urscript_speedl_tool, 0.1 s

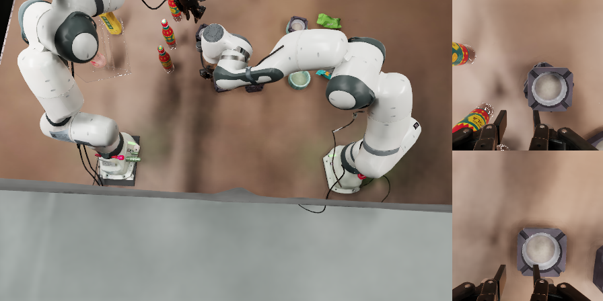R -45 1109 534, -1 100 2, 98 1 21, 35. L -149 1030 780, 1 100 0, 92 -1 -39, 36. Camera 1210, 0 98 18, 100 0 0

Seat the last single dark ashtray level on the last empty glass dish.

speedl(in_tool([0.008, 0.010, 0.000, 0.00, 0.00, 0.00]), a=5) # right
rq_move(153) # right
speedl(in_tool([0.000, 0.000, 0.000, 0.00, 0.00, 0.00]), a=5) # left
rq_move(153) # left
